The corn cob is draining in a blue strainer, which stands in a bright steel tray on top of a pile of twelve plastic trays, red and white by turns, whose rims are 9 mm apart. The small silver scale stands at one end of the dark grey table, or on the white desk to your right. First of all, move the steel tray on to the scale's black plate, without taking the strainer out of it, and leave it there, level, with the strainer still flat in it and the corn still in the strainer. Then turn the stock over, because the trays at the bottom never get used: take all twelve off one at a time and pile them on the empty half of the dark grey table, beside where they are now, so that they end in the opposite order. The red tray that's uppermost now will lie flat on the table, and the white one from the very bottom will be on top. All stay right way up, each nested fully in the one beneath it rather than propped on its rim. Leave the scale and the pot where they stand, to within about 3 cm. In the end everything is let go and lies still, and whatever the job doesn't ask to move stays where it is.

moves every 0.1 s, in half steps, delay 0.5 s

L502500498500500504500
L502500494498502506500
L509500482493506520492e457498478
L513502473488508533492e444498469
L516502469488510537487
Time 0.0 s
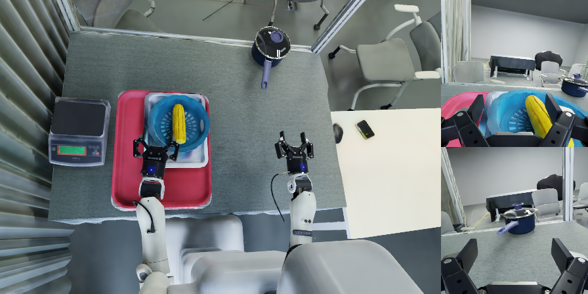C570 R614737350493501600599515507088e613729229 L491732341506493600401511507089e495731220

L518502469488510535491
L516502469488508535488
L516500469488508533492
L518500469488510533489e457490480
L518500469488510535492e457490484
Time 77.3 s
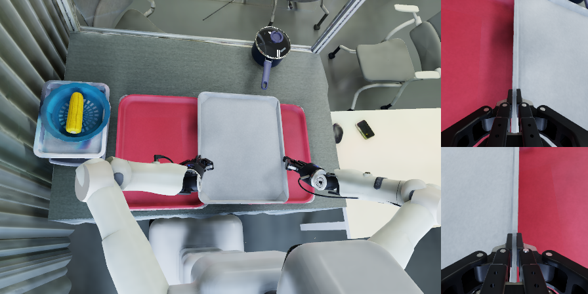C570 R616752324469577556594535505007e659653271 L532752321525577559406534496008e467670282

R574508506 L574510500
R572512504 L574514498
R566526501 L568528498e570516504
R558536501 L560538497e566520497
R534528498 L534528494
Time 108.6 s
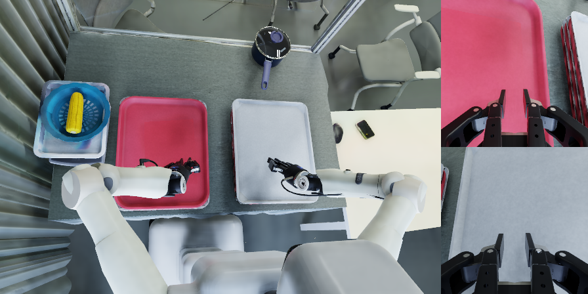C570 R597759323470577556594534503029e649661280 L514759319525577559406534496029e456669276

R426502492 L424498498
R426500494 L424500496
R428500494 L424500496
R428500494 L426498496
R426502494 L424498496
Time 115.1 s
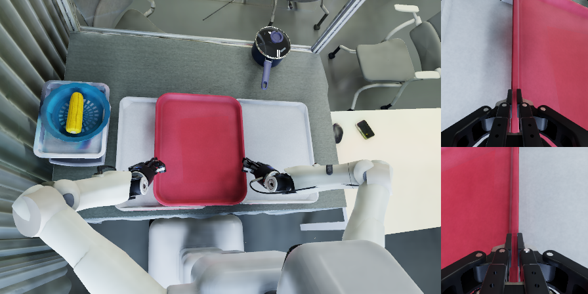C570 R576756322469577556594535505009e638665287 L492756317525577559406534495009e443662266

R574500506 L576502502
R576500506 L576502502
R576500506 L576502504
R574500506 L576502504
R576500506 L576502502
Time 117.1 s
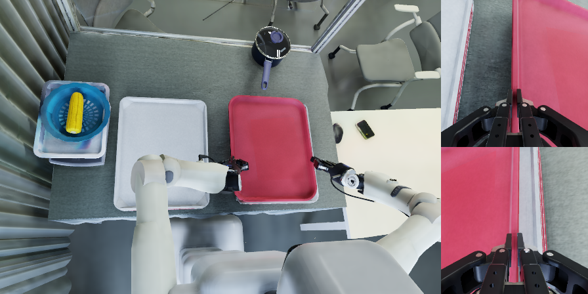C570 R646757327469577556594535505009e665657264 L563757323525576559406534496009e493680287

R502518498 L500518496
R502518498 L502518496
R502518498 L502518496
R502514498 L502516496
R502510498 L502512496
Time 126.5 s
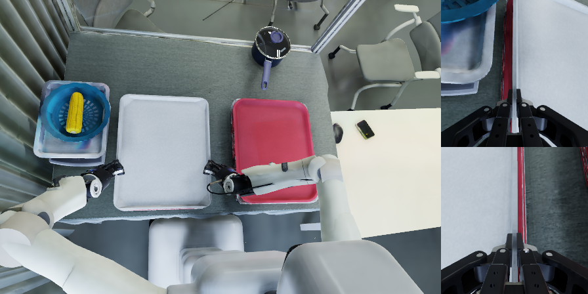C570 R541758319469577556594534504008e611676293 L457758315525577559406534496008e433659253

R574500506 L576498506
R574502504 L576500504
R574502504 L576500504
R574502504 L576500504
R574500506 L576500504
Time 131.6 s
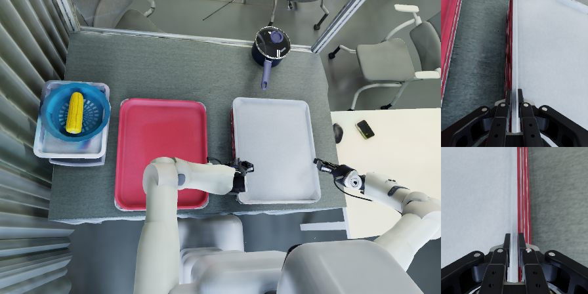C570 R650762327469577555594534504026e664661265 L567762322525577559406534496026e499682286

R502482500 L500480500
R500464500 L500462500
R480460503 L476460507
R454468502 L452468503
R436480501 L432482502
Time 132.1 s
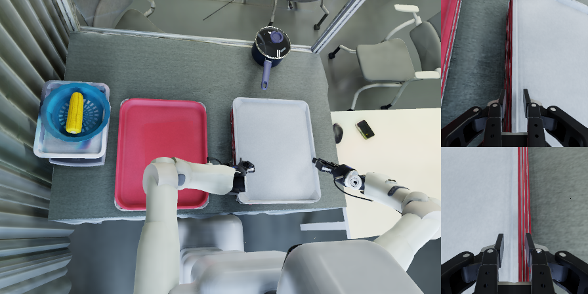C570 R651761327469577556594534505029e664660264 L567762322525577559406534496029e498681286

R430488500 L428490502
R428492500 L426494502
R426494500 L426496500
R426496500 L424498500
R426498498 L426498500
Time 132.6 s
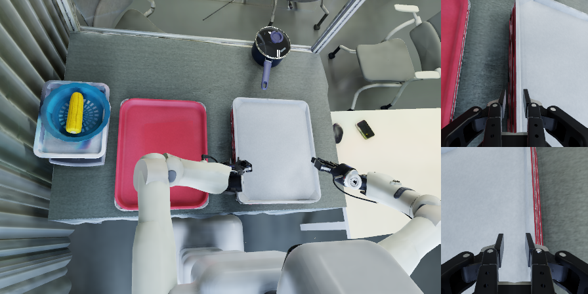C570 R643755326470577556594534504029e666655263 L559755321526577558406534496029e491677287

R426498498 L426496500
R424498496 L426496498
R424500496 L426498500
R426500496 L426498500
R424500494 L424496500
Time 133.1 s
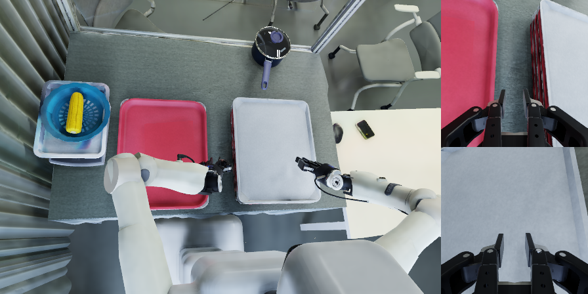C570 R625754325470577556594534504029e662655268 L541755320526577558406534496029e475673285

R426500494 L426496498
R424500494 L426498498
R424500494 L426498498
R424500494 L426496500
R426502494 L426496500
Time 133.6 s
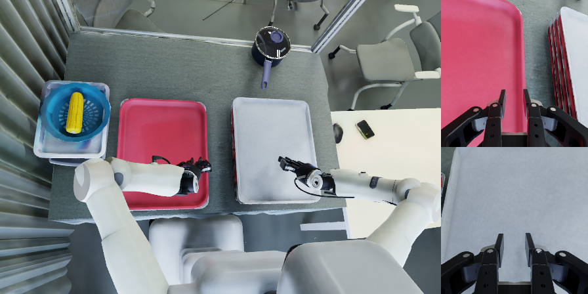C570 R605754324470577556594534504029e655657276 L521755319526577558406534497029e460667279

R424502494 L424496498
R424500492 L424498498
R424500492 L424498500
R424500492 L424496500
R426500494 L424496500
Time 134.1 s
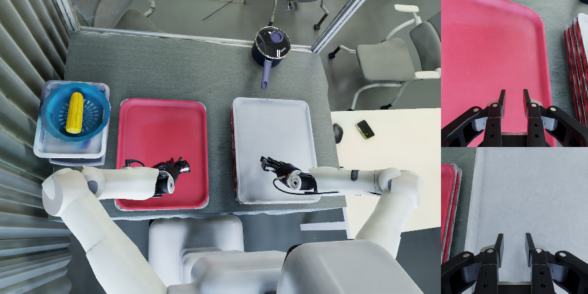C570 R588754323470577556594534504029e646660283 L505755318526577558406534497029e449663272

R426500496 L424496500
R424500496 L424498500
R424500494 L424498500
R426504492 L424500498
R426506494 L424502498
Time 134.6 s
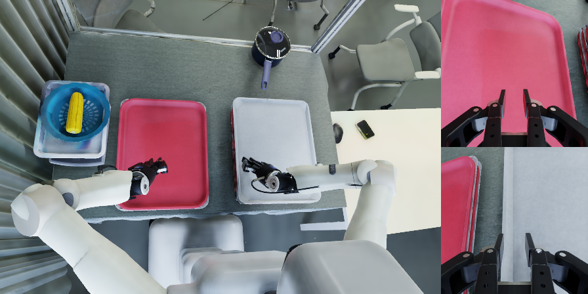C570 R570754321470577556594534504029e634665289 L486755317526577558406535497029e440658263

R426508494 L426504498
R436516495 L436514499
R450524493 L448524497
R462524494 L460526494
R478512497 L478514497
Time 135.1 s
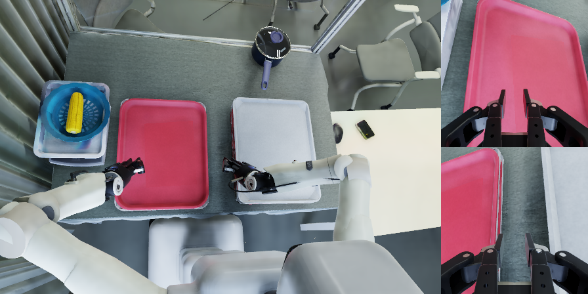C570 R551755320470577556594534504029e620671293 L468755316526577558406535497029e434657256

R488514499 L490516497
R492520502 L494520500
R492522498 L494522500
R494518498 L496516502
R494516498 L496514502
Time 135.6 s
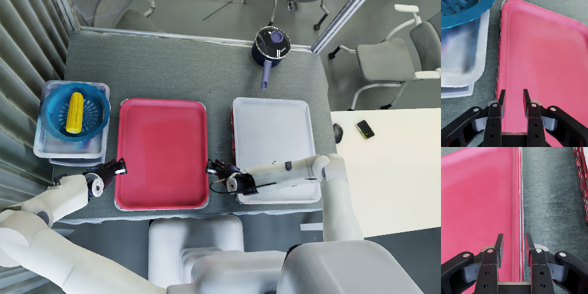C570 R540759319469577556594534505029e609677293 L456759315525577559406534496029e433659253

R494514498 L496512502
R494514498 L496512502
R494514500 L496512502
R496508500 L498506502
hold
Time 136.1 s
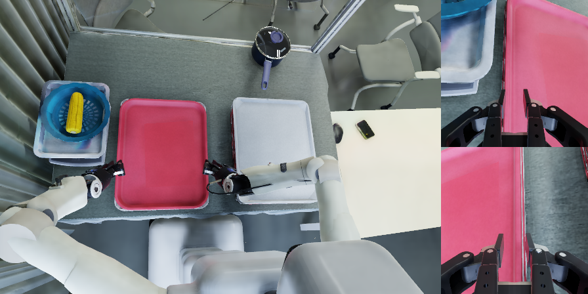C570 R539764319469577556594534504029e607679292 L455764315525577559406534496029e434662254

L500498504
L500498504
L502498504
hold
hold
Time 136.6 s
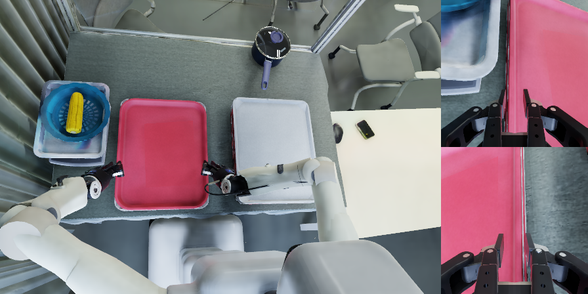C570 R538766319469577556594534504029e605681292 L454766314525577558406534496029e434664255

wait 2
R500514498 L500512500
R498526496 L498526498
R500526494498500498493 L500526496500500500493
R500518498498500500493 L500520498500500500493
R500508500500500500473 L500508500500500498473
R500502500500500500476 L500502498498500500476
R500500500500500500489 L498500500498500500489
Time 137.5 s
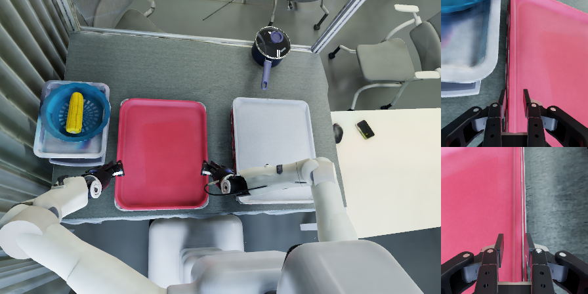C570 R538769319469577556594534505029e605682291 L454768315525577559406534496029e435665256

R498500500500500500492 L500500500500500500492
R498500500500500500492 L500500500500500500492
R500500500500500500492 L500500500500500500492
R500492500 L500494500
R500486500 L500486500
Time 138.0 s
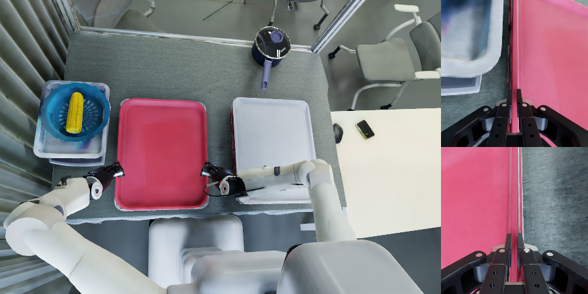C570 R538771319469577556594534504009e604684291 L454771315526577559406534496009e436667257

R498470502 L500470500
R498456504 L500456504
R498468506 L500468506
R498486506 L500486506
R500496502
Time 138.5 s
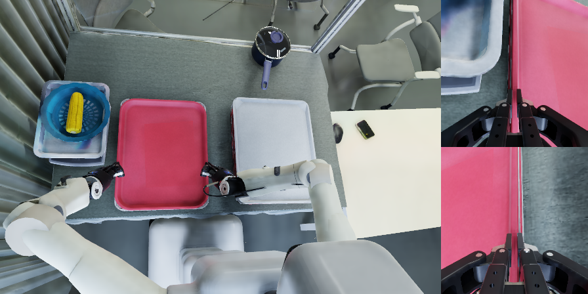C570 R538770318470577555594534504009e604683291 L454770314525577558406534495009e435666256

R500496502
R498496502
hold
hold
hold
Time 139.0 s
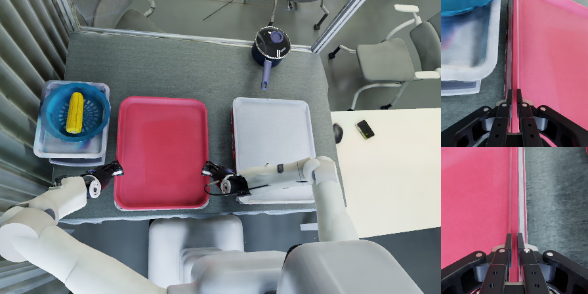C570 R538765319470577556594534504009e606680292 L454765315525577559406534496009e434662254

R500486500 L500488500
R502474500 L502476500
R516458505 L518458503
R532446506 L532446504
R552454509 L552454507
R564470509 L566470507
R568480508 L570478506
R572488508 L572486508
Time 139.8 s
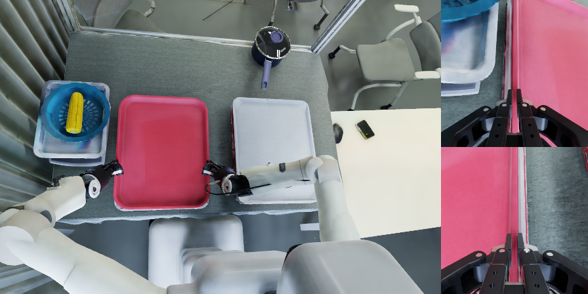C570 R539760318469578555594534504009e609677293 L455760314525577558406534495009e433659253

R574496508 L576494508
R574500506 L576498506
R574502504 L576500504
R576502506 L576500504
R576502506 L576502504
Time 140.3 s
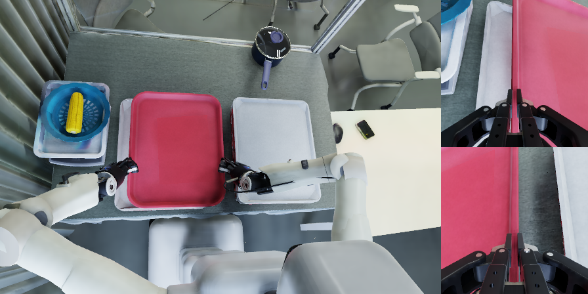C570 R554752320469577556594534505009e622669293 L470752316525577559406534495009e434655255

R576502504 L576502504
R576502504 L576502504
R576502504 L576500504
R576502504 L576500504
R576502504 L576500502
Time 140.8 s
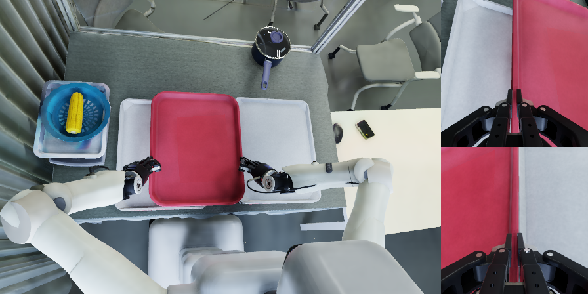C570 R572752321469577556594535505009e636663288 L488752317525577559406534495009e441657264

R576502506 L576500504
R576502506 L576502504
R578500506 L578502504
R576500504 L576500502
R576500506 L576500504
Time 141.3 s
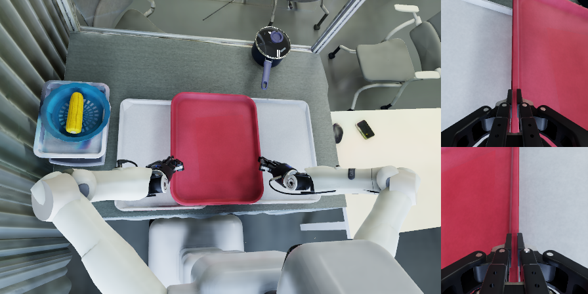C570 R590752322469577556594535505009e648658281 L507752319525577559406534495009e450661273

R578502506 L576502504
R576502504 L576502502e549528519
R576500504 L574500502
R576500504 L576502502
R576500506 L576502504
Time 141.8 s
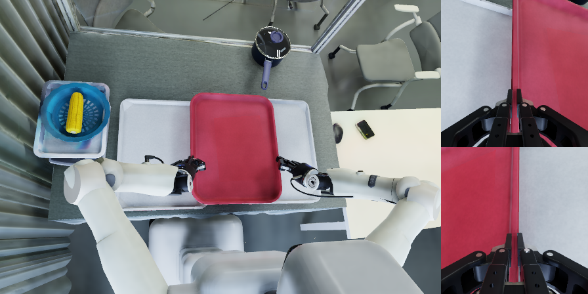C570 R609752324469577556594534505009e657655273 L525752320525577559406534495009e462667281

R576502504 L574502502
R576502504 L576500502
R576502504 L574502502
R572508502 L570506500
R562512501 L562510499e562506505
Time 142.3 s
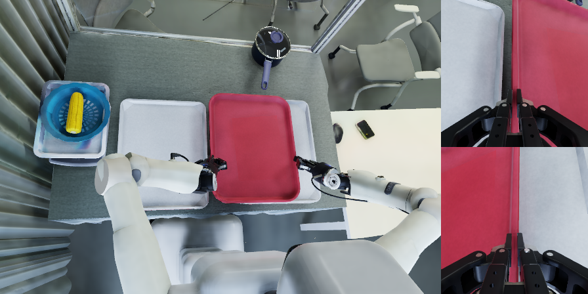C570 R627752325469577556594534505009e664653266 L543752321525577559406534496009e476672285

R552514499 L552512497e554502503
R542510498 L540508500
R534510498 L532506500
R518516495 L518512497
R508522496 L506518496
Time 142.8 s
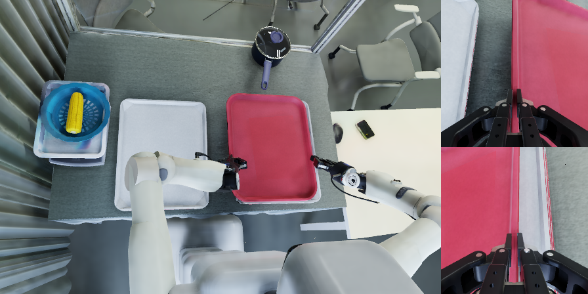C570 R644752327469577556594534505009e667654261 L561753322525577559406535495009e491676288

R502522496 L502520498
R502520496 L502518496
R502518496 L502516496
R502518496 L502516498
R504518496 L502516496
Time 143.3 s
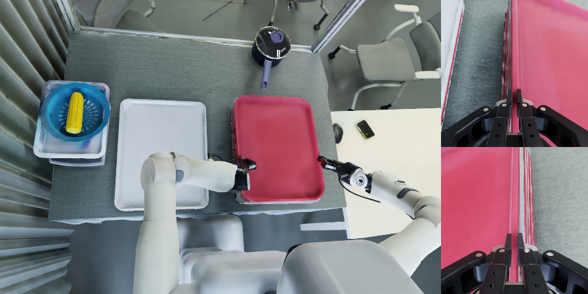C570 R650755327469577556594534505009e666656262 L567755323525577559406534496009e498677288

R502512494 L500512496
R502506494 L500506496
R502504496 L500504496
R502504496 L500504496
R502504496 L500504496
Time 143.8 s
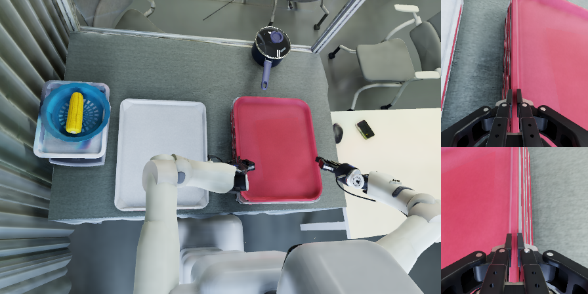C570 R650758327469577556594534505009e665659263 L567759323526576559406535496009e499679287

R502504496 L500504496
R502502496 L500504496
L500504498
hold
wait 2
R500500500500500500522 L500500498500500500522
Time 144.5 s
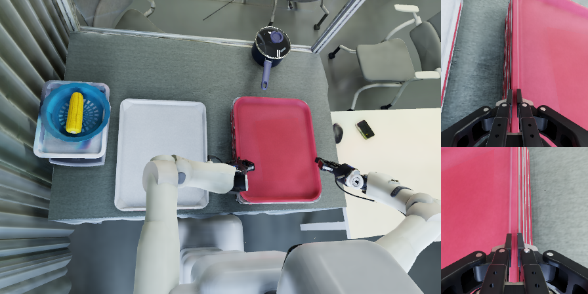C570 R651759327469577556594534505009e665659263 L567759323526577559406535496009e499679287

R500502500500500500522 L500500500500500500522
R500484500500500500516 L500482500500500500517
R500464500 L500464500
R494464504 L492462506
R484474505 L482472507
R458484500 L456482504
R436488499 L436484501
R428490498 L426488502
R426492498 L426492502
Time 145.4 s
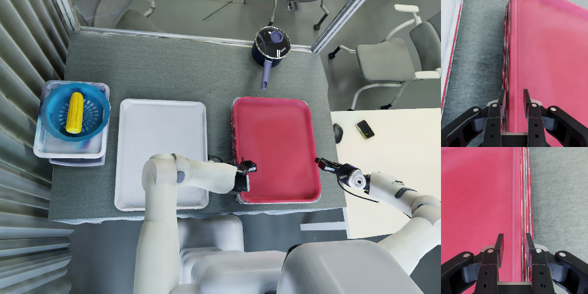C570 R650755326470577556594534504029e666656262 L567755322526577558406534496030e497677287

R426496498 L426494500
R426496498 L426496500
R424498498 L426496500
R424498498 L426496500
R424500494 L426498498
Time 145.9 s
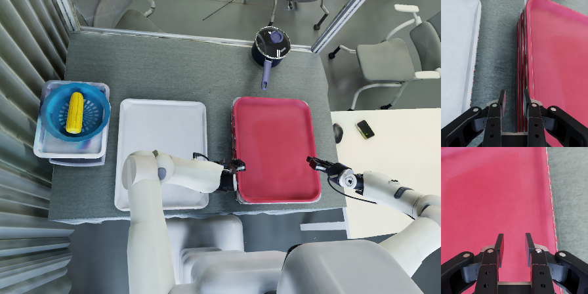C570 R634752325470577556594534504029e665653264 L550752321526577558406535496030e483672287

R426502492 L426498498
R424502494 L426496498
R426502494 L426496500
R424500492 L426496500
R424502492 L426496498
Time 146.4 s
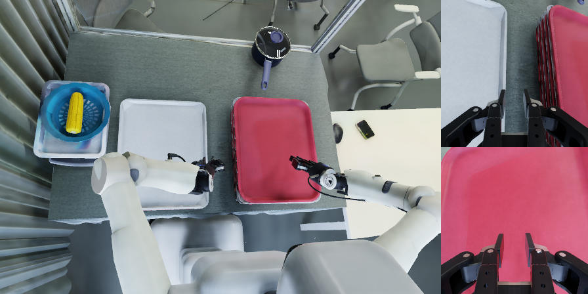C570 R618752325470577556594534504029e661654270 L534752320526577558406535496030e469668284

R424502492 L426496498
R424502492 L426496498
R424502492 L426496500
R424502492 L428496500
R424502492 L426496500
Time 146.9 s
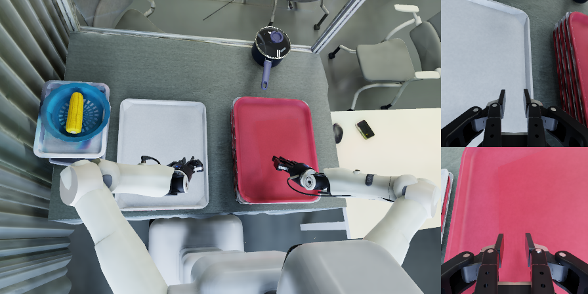C570 R599752323470577556594534504029e653656277 L516753318526577558406535496030e456664277

R424500492 L424496500
R424500492 L424496500
R424502492 L424496500
R424502492 L424496500
R426502492 L426496500
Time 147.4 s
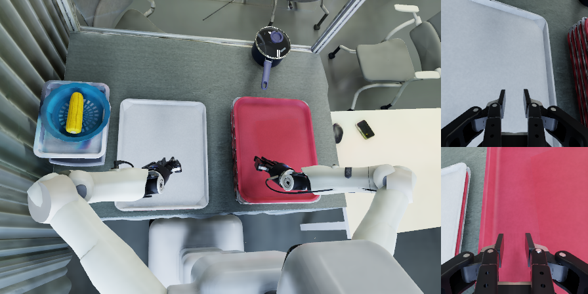C570 R581752322470577556594534504029e642661285 L498753317526577558406535496030e445659269

R426502494 L426496498
R424504494 L424498498
R424504492 L426498500
R428514492 L430508500
R430524492 L432518498
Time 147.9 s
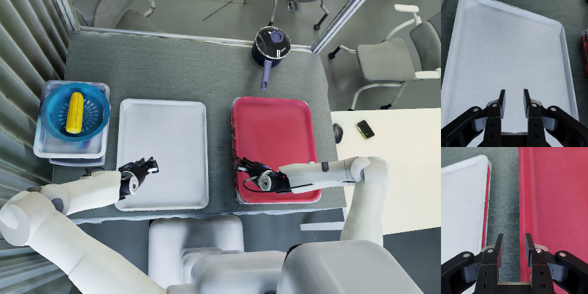C570 R563752321470577556594534504029e629666291 L479753316526577558406535496030e437656260

R458518492 L458516496
R472524493 L470526496
R476534499 L474534499
R472538493 L476536497
R484522495 L488518499
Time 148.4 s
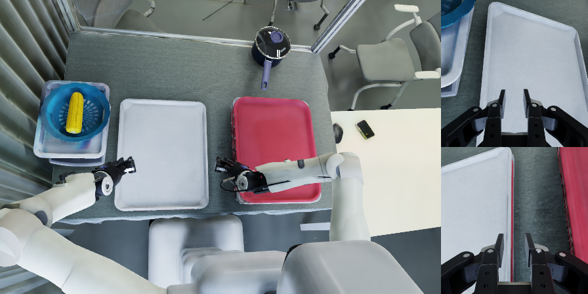C570 R545755320470577556594534504029e615672294 L461754316526576559406535496030e433655253

R492520496 L496516502
R494522500 L498518504
R494524496 L498520502
R496520496 L498516502
R496518496 L500514502
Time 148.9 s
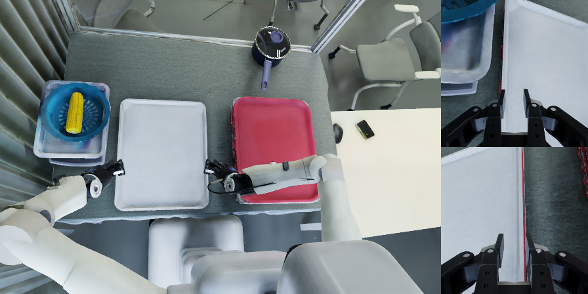C570 R539761319469577556594534504029e608678293 L455762314525577558406534495030e433660254

R496516498 L500512502
R496516498 L500512504
R496516498 L500512504
R496510498 L500506502
R498504498
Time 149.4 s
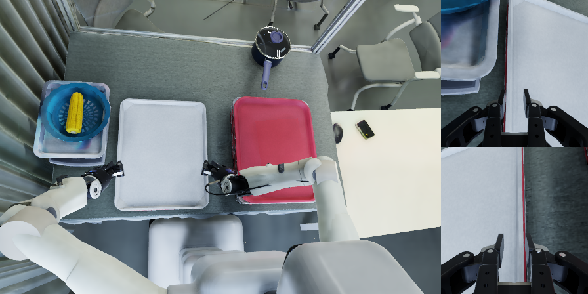C570 R538766319469577556594534504029e606681292 L454766314526577558406534496030e434663255

L500498504
L500498504
L502498504
hold
hold
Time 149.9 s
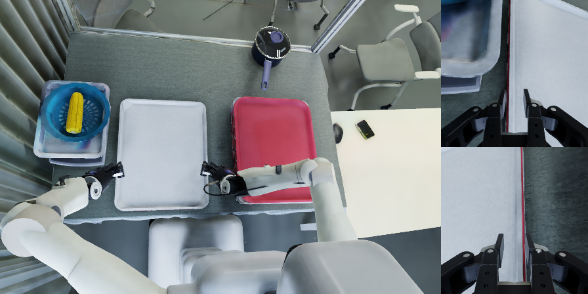C570 R538768319469577556594534504029e605682291 L454769314526577558406534496030e435665256

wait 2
R500512500 L500512502
R500526502 L502524504
R500526500500502500493 L502524500500500500492
R500518498500502500493 L500518498500500500492
R500508498500500500473 L498510498500500500473
R500502500500500500476 L500504500500500500477
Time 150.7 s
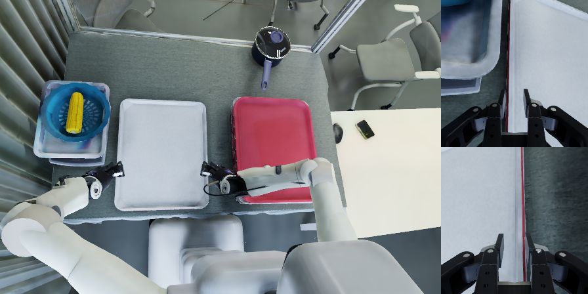C570 R537769319469577556594534505029e604683291 L454769315526577559406535496030e436666257

R500500500500500500489 L500500500500500500489
R498498500500500500493 L502500500500500500493
R498498500500500500493 L502500500500500500493
R500498500500500500493 L502500500500500500493
R500492500 L502492500
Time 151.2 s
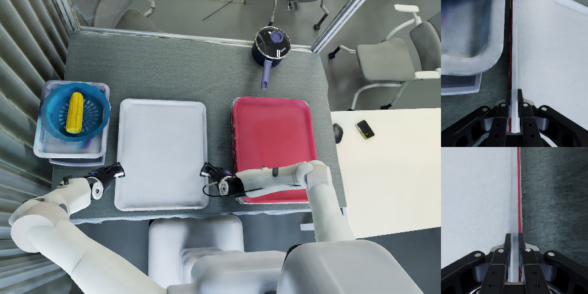C570 R538773319470577556594534504008e603686290 L454773315525577559406534496008e437669258

R498486500 L502486500
R498470502 L500470502
R498456502 L500456502
R498468506 L500468504
R498488506 L500488506
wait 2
